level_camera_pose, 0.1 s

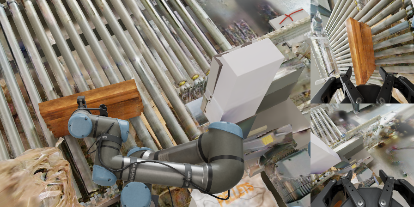R 651 1225 663, 9 87 48, 99 -1 -16, 87. L -276 1307 694, -11 82 56, 11 57 -81, 88. Camera 1640, 0 87 49, 100 0 0
R663806416509587548599499484087 L431827424489582556511557419088

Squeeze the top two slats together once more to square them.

L428827421483579559506561421088
